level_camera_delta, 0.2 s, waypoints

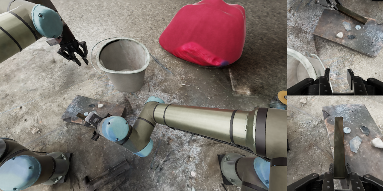R -237 645 130, -49 85 20, 45 5 89, 24. L -311 483 416, 23 94 -26, -97 20 -15, 36. Camera 765, -1 90 43, 100 1 0

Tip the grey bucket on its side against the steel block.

R500500500500500500476 L525481554514530501501
